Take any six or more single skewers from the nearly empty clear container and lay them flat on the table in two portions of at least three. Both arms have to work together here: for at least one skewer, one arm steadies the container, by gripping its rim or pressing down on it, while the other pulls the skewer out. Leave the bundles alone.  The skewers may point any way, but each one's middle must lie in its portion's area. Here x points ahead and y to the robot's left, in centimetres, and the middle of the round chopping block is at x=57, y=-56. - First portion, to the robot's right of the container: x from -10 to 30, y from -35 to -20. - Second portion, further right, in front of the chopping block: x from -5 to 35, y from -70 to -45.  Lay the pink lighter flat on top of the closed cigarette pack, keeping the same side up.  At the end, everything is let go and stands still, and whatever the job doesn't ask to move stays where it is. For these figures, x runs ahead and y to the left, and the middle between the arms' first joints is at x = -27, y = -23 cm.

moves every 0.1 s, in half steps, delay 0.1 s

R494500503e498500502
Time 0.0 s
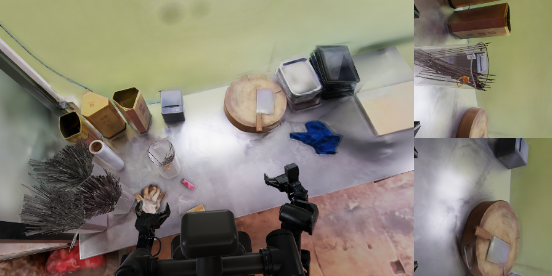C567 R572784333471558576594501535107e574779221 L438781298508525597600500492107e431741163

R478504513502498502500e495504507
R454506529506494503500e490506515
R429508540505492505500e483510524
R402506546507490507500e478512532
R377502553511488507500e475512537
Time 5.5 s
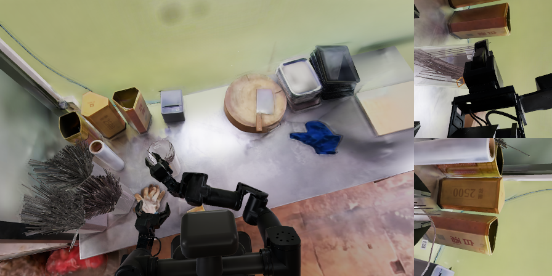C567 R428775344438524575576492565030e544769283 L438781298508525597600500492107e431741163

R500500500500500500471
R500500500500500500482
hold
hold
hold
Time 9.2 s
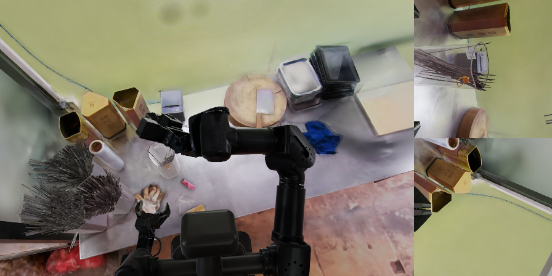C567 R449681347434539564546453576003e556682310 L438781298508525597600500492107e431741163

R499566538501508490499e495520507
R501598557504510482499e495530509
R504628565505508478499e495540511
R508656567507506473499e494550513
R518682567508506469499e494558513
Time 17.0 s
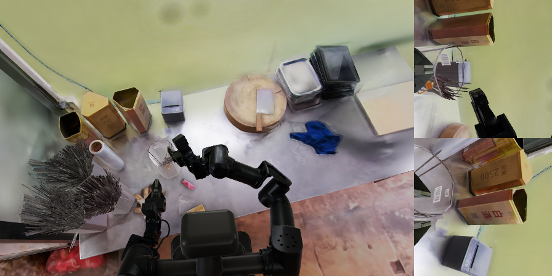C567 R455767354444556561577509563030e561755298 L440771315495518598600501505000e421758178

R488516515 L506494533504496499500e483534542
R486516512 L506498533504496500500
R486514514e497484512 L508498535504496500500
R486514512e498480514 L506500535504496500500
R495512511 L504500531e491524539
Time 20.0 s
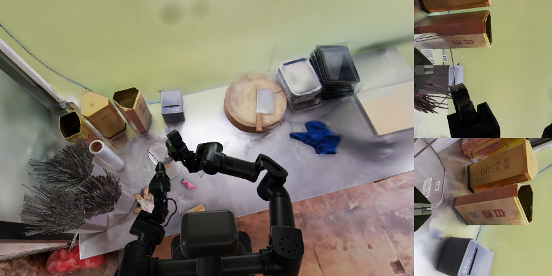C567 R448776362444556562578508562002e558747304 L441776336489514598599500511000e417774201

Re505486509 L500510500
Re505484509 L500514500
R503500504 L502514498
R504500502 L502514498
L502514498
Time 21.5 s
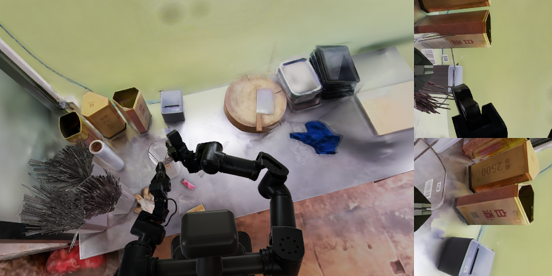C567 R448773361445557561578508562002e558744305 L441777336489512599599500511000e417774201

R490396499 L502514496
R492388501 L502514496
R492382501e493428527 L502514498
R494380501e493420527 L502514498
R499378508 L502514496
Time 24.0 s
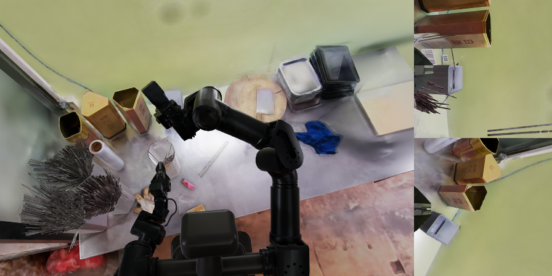C567 R455696363458567561574487566002e547682309 L441777336489512599599500511000e417774201

R576714568499512456499e505578525 L502514496
R603768565499510443499e509600525 L502514498
R630804544494504433499e509618521 L502514498
R583694514493500457499e505576511 L502514496
R594698493494498455499e507582505 L502514496
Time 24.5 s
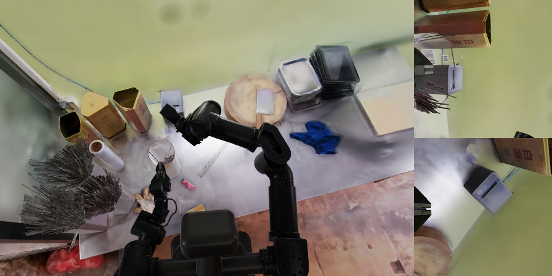C567 R478751378495577564565454560002e548701314 L441777336489512599599500511000e417774201

R635744483498490437499e512608499 L502514498
R604696471490492452499e510586497 L502514498
R603684450490488454499e509586489 L502514496
R628698441495478441499e512602481 L502514496
R652740398484472432499e518624470 L502514498
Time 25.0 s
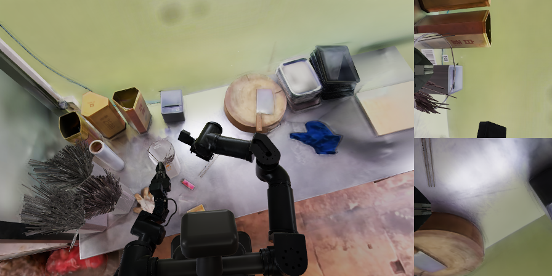C567 R505797375523572565534431564002e550721313 L441777336489512599599500511000e417774201

R628698391485470442499e519610464 L502514498
R601650400488472454499e519588464 L502514496
R575608417490476469499e516564470 L502514496
R545564445492486481499e512538481 L502514498
R519528476495494491499e505516491 L502514498
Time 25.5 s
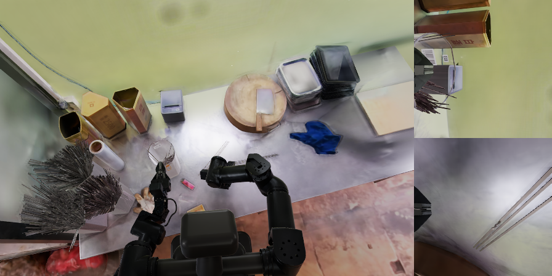C567 R531836353537565567488432572002e554743306 L441777336489512599599500511000e417774201

R505506495 L502514496
L502514496
L502514496
L502514496
L502514498
L502514498
L502514496
L502514496
L502514498
R498498500500500500540 L502512498
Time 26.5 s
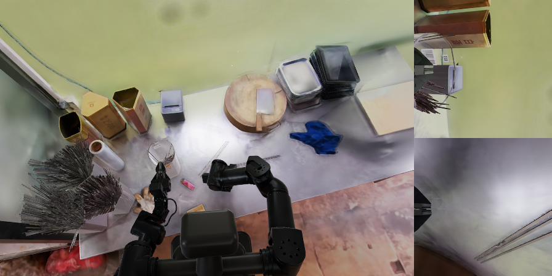C567 R532838352537565566486433573002e554745305 L441777336489512599599500511000e417774201

R498496500500500500540 L502510496
R494492499500500502540 L502508496
R492490499500500500525 L502506498
R486482498500500500513e487482510 L500504498
R480476496500500500505e484476512 L500502498
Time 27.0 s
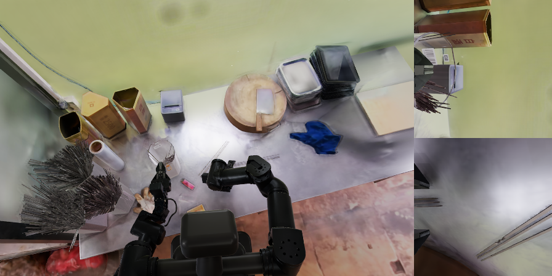C567 R531837351537565566486434574052e554744305 L441777336489513599599500511000e417774201

R470460500501500504500 L500498498
R464456496499502508500 L500494498
R457460489496504516500 L498490500
R453466486494504519500e504460519 L496484500
R446478479491506527500e506460517 L496480501
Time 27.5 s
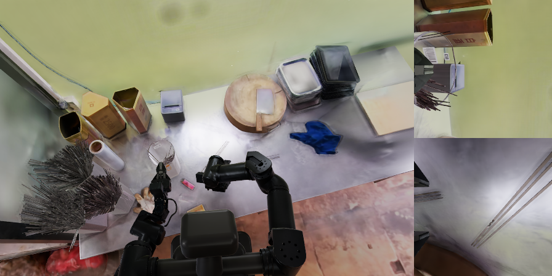C567 R523829347534570563493435576055e554739308 L442776335489515598599500511000e417774201

R442484483490506529500 L498478502
R442494477488508533500 L498476500
R441498475486510534500 L498476500
R441498473486510534500 L495476495
R441498473488508533500 L491476491
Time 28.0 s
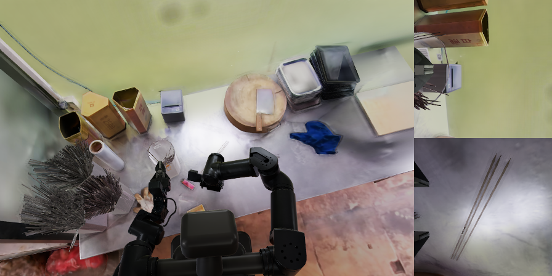C567 R508826341516584552516446582055e557734310 L442772335489514598599500511000e417774202

R441500471486508533500 L488476482
R441502469486510534500 L485478478
R441500471486510534500 L483478474
R443502469486508534500 L483478472
R441500471486508533500 L484478470e479474471
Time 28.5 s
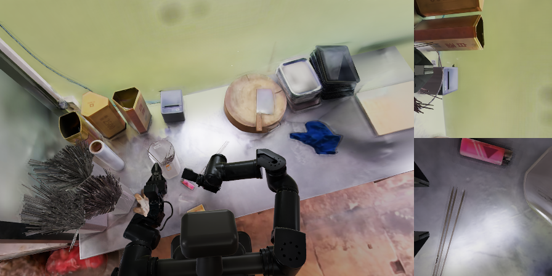C567 R492826334492591541537465586055e563737308 L439766330489514598599500511000e415771198

R444502467486510533500 L482480470e477472471
R445502471486510531500 L481480473
R457504473487506525500 L485484476
R464502479491506521500 L490486481
R481502488497504512500 L495492489
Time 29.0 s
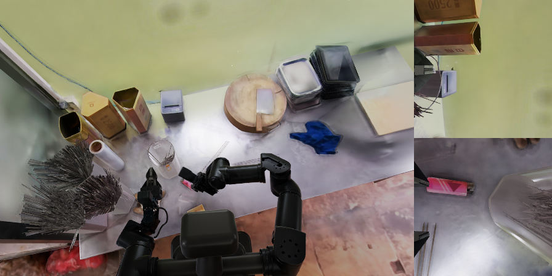C567 R479826327471590532550486586055e567742306 L435761324489514598599500511000e412765191

R485502490495502509500 L495492491
R481500492495502511500 L495494491e481484494
R481500492497502510500 L495494491e479482493
R485502490497502508500 L495494491
R487500492497502508500 L495494493
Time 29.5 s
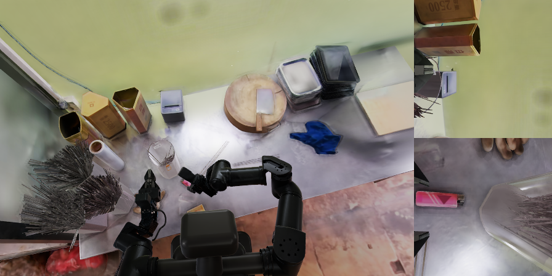C567 R474826325463588529553494585055e569744304 L434759322489514598599500511000e409763189

R489500493497502508500 L495494493
R491502495497502506500 L497494496
R491502495497502506500 L499496496e482488500
R491500495497502506500 L499496496e478486499
R494502497 L497498496
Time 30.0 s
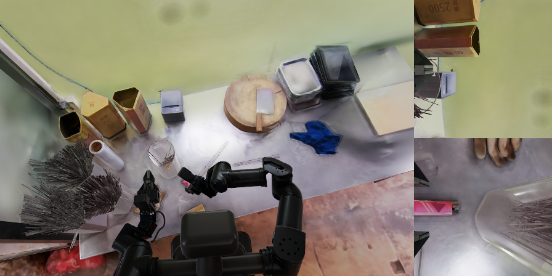C567 R471826323459587528554499584055e569746303 L433758321489514598599500511000e408761188

R496502498 L496498498
hold
hold
hold
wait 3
R489522507500500500487 L502500500500500500540
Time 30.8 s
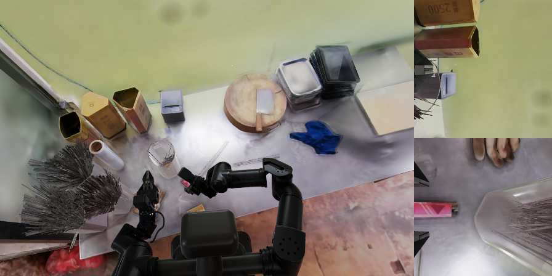C567 R471826323458587527555500584055e569747303 L433758320489514598599500511000e406760188

R482542514500502500487 L502500500500500500540
R483548510500502500491 L500500500500500500531
R490528501 L500500500500500500511
R492522501 Le483494506
R491524505 Le481492508
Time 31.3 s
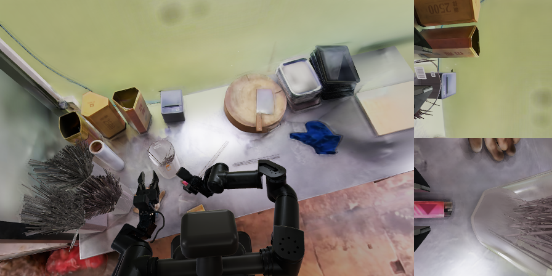C567 R467833325458586528555500583043e564749302 L433758320489514598599500511040e406759188

R493524505
R494520501
R494516501
R496514501
R496512501 Le481492508
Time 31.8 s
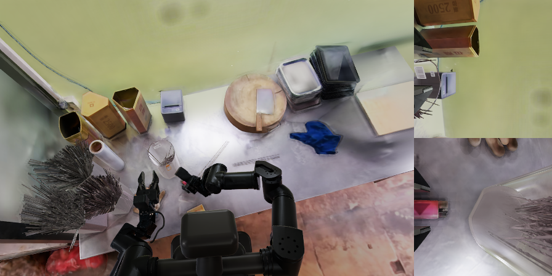C567 R466838327458586528555500583042e561751301 L433758320489514598599500511040e404758189

R496510501 Le479490509
R496510500
R498512500
R498508500
R500504498
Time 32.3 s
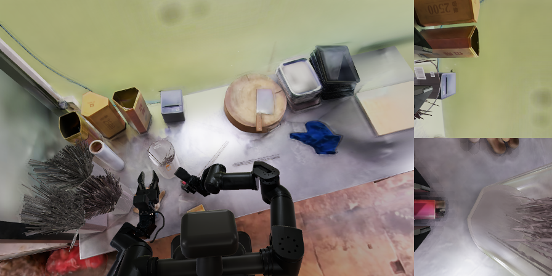C567 R465840327458586528556500583042e559752301 L433758320489514598599500511040e401757190

Le489494505
Le489494505
hold
hold
hold
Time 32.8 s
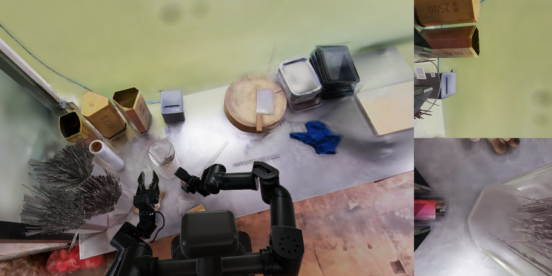C567 R465841327458586528555500583042e559752301 L433758320489514598599500511040e400756190

R500500500500500500472
R500500500500500500472
R500500500500500500481
R500500500500500500490
R500500500500500500490
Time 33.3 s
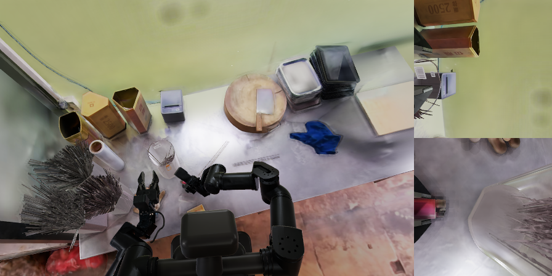C567 R465841327458586528555500583025e559751301 L433758320489514598599500511040e400756190

R500500500500500500490
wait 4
R503468494500496500490
R503436488500492500490
R508444481500480500490
R514470469502470500490
R523488459502466498490
R522492454500464498490
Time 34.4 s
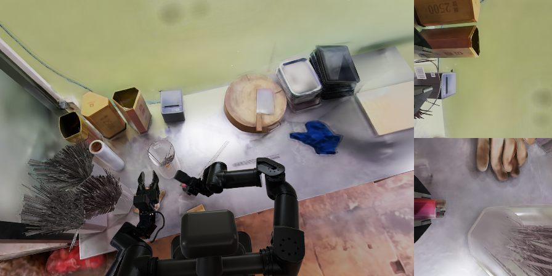C567 R466832320454586520540500591025e564746304 L433758320489514598599500511040e400756190

R522492456500464500490
R521492458502466500490
R524494457502466498490
R520494454500464498490
R520498456500464500490
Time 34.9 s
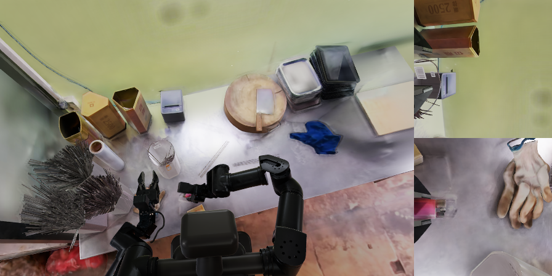C567 R471830307450587504508501600025e569740306 L433758320489514598599500511040e400756190

R521500458502466500490
R524502455502466498490
R522502454500466500490
R513502475500480500490
R513502479502484498490
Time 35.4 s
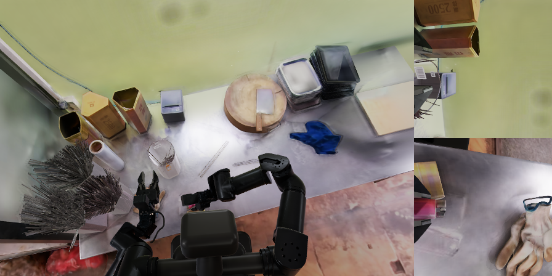C567 R475831295451586489478500598025e570735308 L433758320489514598599500511040e400756190

R511500473502478500490
R510500469500478500490
R508502485500488500490
R503504490500490500490
R503510490500492500490
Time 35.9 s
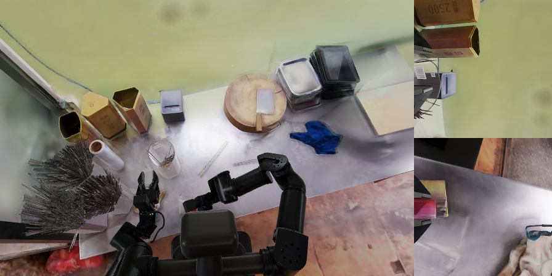C567 R478831289453586482464500593025e570733309 L433758320489514598599500511040e400756190

R503510492500492500490
R505510493500494500490
R503508494500496498490
R503508494500494498490
R501508494500494500490e502508496
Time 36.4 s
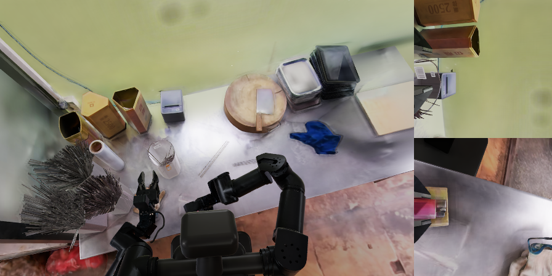C567 R478833287454586479458500591025e569734309 L433758320489514598599500511040e400756190

R502508496502496500490e504510497
R502504498
hold
hold
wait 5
R500500500500500500531
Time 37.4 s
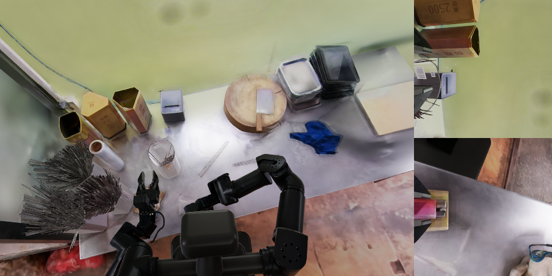C567 R479835286455587478456500590025e569735308 L433758320489514598599500511040e400756190

R500500500500500500531
R500500500500500500523
R500500500500500500507
hold
hold
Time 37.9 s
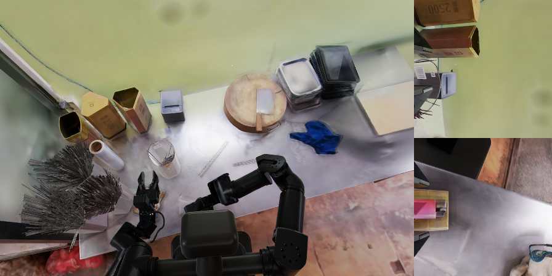C567 R479835286455587478456500590055e570734308 L433758320489514598599500511040e400756190

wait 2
R504460497
R511420491
R530410482
R554424468
R572436455
